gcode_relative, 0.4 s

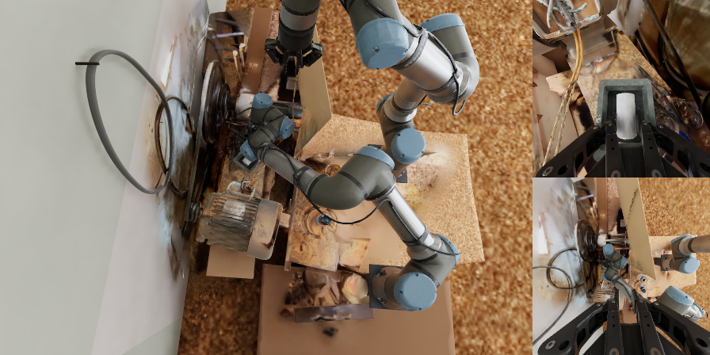R 456 -283 693, 0 1 -100, -100 5 0, 26. L 585 -273 23, 16 42 -89, 83 -54 -11, 35. Camera 487 198 1403, 2 -26 -97, -100 -7 0

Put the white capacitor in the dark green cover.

T1 G91 G1 X0.0 Y0.0 Z0.0 A0.0 B0.0 C0.0 S26.1
T2 G91 G1 X0.1 Y-0.2 Z0.7 A-0.1 B-0.2 C0.0 S47.9
